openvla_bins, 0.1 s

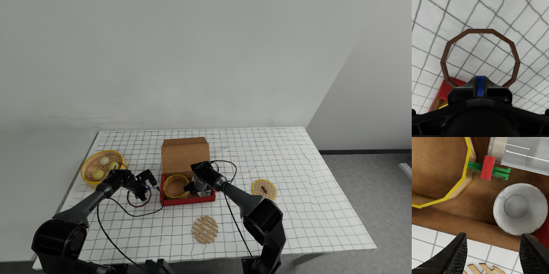R -34 250 856, -12 55 83, 94 -21 27, 45. L -299 260 872, 10 50 86, -60 -66 46, 9. Camera 910, 2 -68 -73

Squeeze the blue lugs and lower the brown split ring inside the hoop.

134 146 118 130 114 112 63 142 112 130 133 136 135 0
